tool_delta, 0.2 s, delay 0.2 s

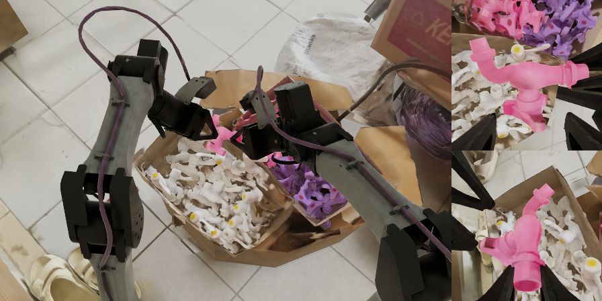R 35 765 378, -66 68 32, 72 45 53, 18. L -39 757 391, 62 79 -3, 66 -53 -53, 51. Camera 1299, 1 91 42, 100 -1 0

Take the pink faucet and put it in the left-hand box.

R500500500500500500482 L497498516500500498499
